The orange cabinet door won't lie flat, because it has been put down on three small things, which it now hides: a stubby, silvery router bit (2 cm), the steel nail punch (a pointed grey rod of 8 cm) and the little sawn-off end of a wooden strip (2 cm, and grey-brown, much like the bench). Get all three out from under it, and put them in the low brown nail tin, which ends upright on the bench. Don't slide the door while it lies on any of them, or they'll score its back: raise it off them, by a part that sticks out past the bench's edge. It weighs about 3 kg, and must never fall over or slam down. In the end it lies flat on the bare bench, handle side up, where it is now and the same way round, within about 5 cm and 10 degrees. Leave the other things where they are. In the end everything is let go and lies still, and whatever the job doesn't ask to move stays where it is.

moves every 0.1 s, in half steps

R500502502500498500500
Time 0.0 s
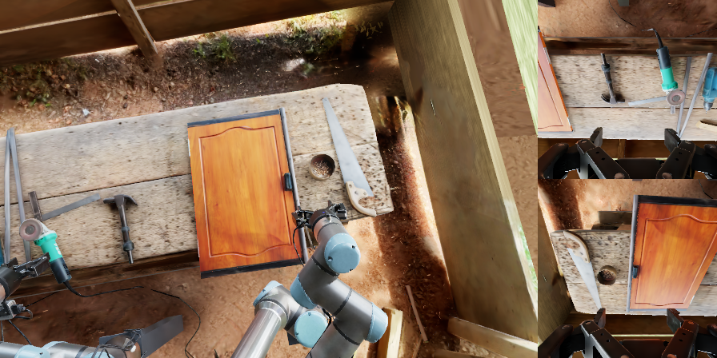C576 R535761292492586550402501482087 L330761254493587548401501483088

R504512511498492500500
R511524522496484501500
R518542537494472501500
R525558550492462502500
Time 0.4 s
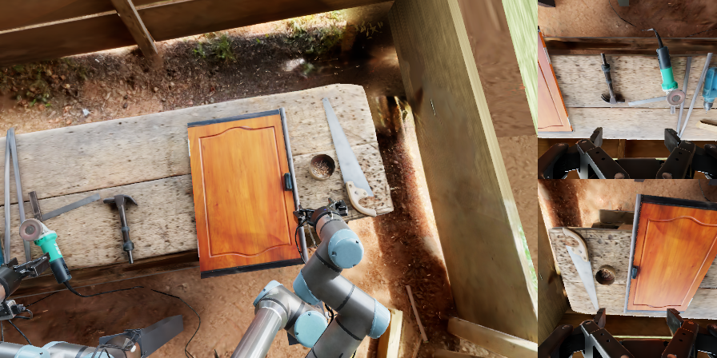C576 R536762294490587549403501478087 L330761254493587548401501483088

R531576561493452504500
R537590570493444506500
R540604575495436507500
R545614578498432511500
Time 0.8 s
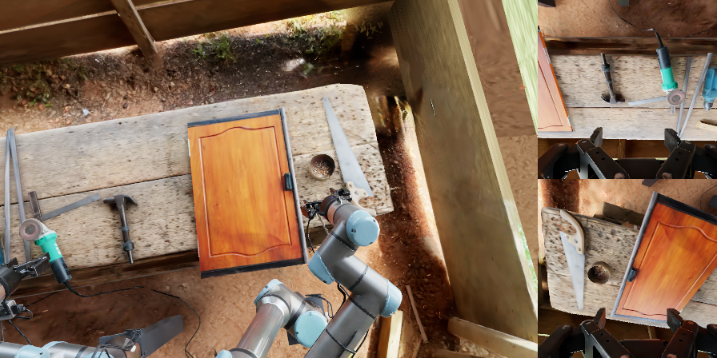C576 R540773302477588542411498455087 L330761254493587548401501483088

R545622578503428514500
R546628576507428515500
R546630572512430518500
R544628566516434519500
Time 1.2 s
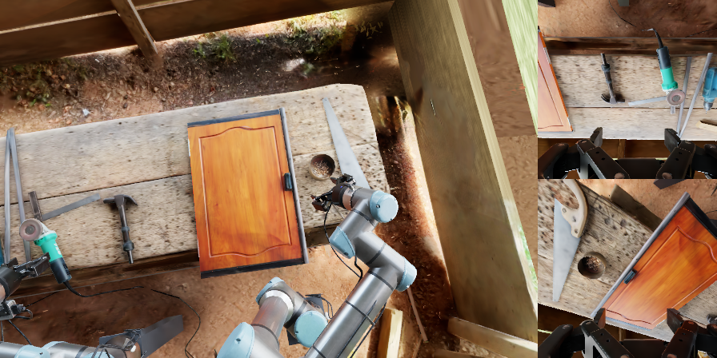C576 R546788311461586534428495431087 L330761254493587548401501483088

R543624559518438519500
R539618551521444520500
R534608544522452518500
R530592537522460516500
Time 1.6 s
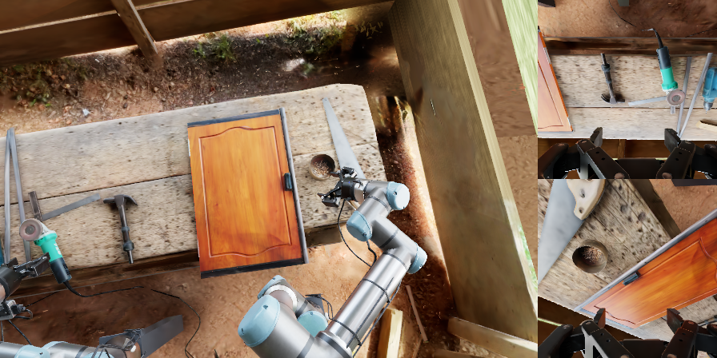C576 R550802318447579529447496415087 L330761254493587548401501483088

R523576530519468514500
R517556521514478509500
R511538512509486506500
R506522507505492505500
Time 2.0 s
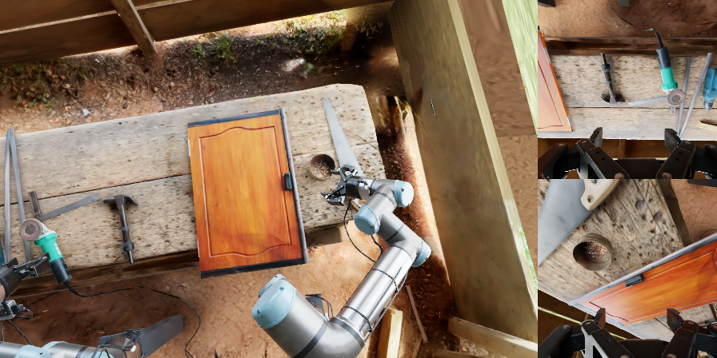C576 R553810321440575528457500410087 L330761254493587548401501483088

R503512504
R502506502
hold
hold
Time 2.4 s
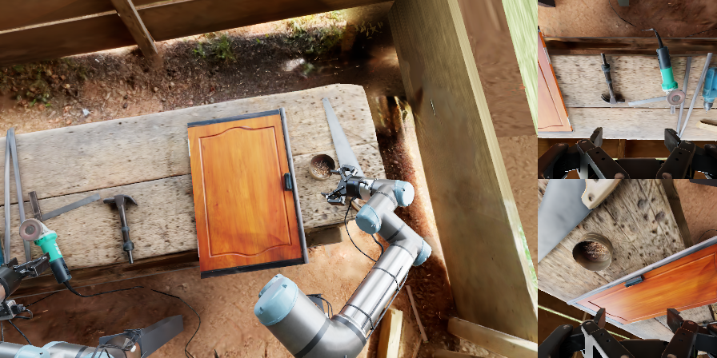C576 R553811321439574528458500409087 L330761254493587548401501483088

hold
L503504504
L513518512494500501500
L527538523487502505500
L549564537477502509500
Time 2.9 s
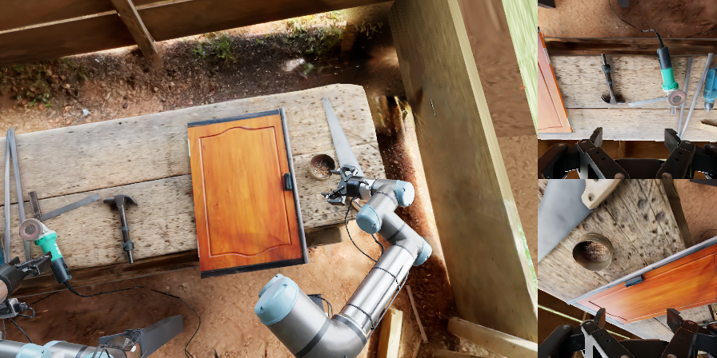C576 R553811321439574528458500409087 L331762254493588547401501483088

L571592548468504515500
L594616558461506520500
L617636561457508529500
L639652561455512540500
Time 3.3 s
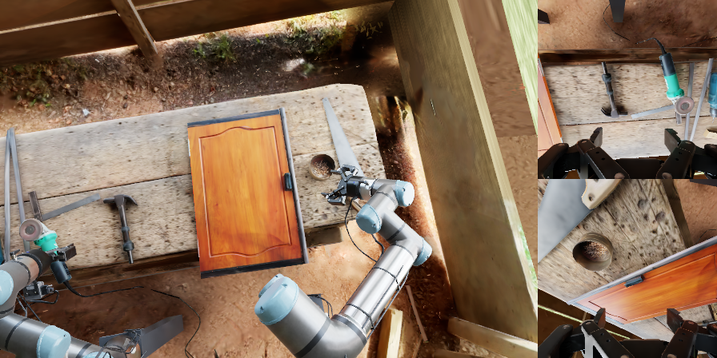C576 R553811321439574528458500409087 L342775262487593533401491486088

L660662554458514552500
L678668543462520563500
L694668531468526574500
L653626517480522559500
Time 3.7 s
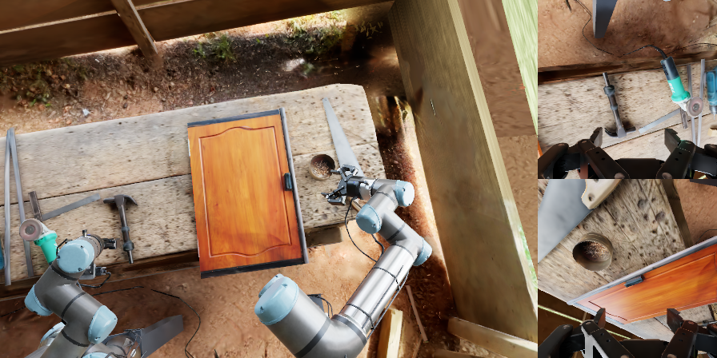C576 R553811321439574528458500409087 L362795268466592518406466497088

L662622505487528566500
L675616494496534570500
L701620483506544580500
L723620470518556586500
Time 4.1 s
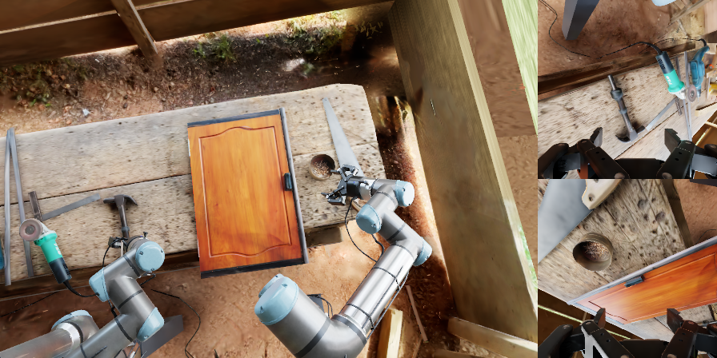C576 R553811321439574528458500409087 L379808268447582520417445508088

L678590471518548568500
L687586457526556566500
L696580443534564564500
L719582424542576565500
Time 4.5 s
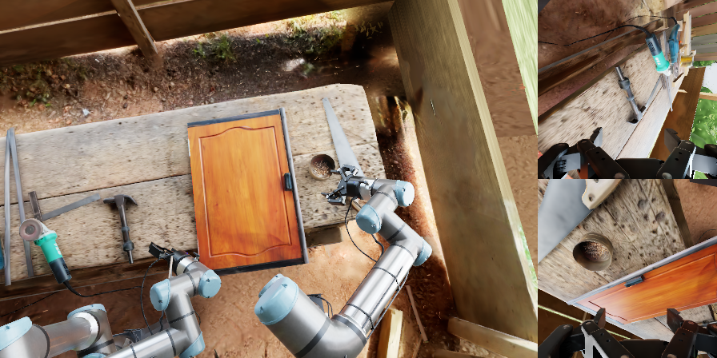C576 R553811321439574528458500409087 L406821263430558543445419519088

L676564435537562550500
L685564419540570545500
L690564401541576540500
L702568380545584540500
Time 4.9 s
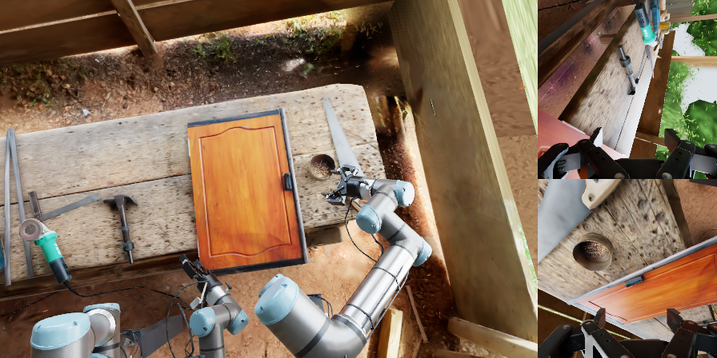C576 R553811321439574528458500409087 L429829254438534570468407517088

L706572361546592535500
L656556388534572528500
L645554382531570522500
L630552379528568519500
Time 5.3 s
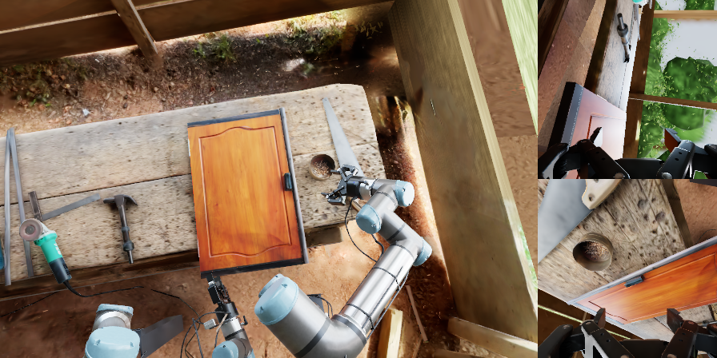C576 R553811321439574528458500409087 L450836239461514591485402509088

L623552376526566517500
L612550379524562516500
L590544393521554512500
L565534419514540509500
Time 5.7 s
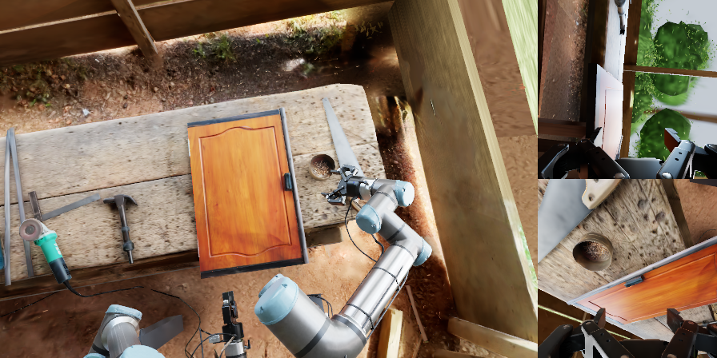C576 R553811321439574528458500409087 L464842226485503599493400502088

L542524446509526506500
L524514468505516503500
L513508483502508502500
L506504491
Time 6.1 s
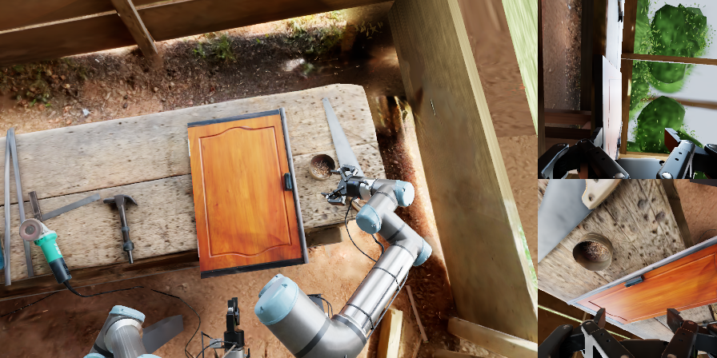C576 R553811321439574528458500409087 L468844221494500600495400499088

L503502495
hold
hold
hold
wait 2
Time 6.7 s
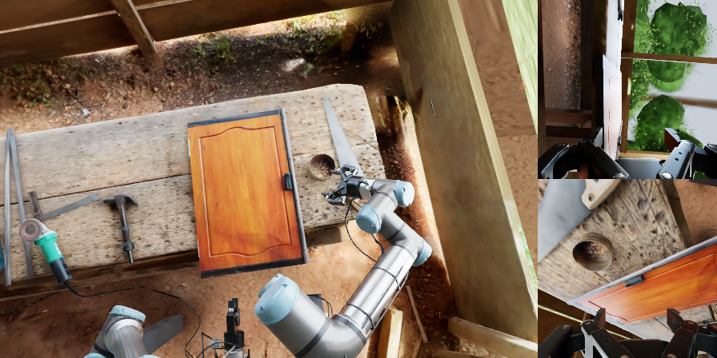C576 R553811321439574528458500409087 L468844220495499600495400499088

L498508509500500500467
L497518517500500500467
L497526525500500500467
L496532531
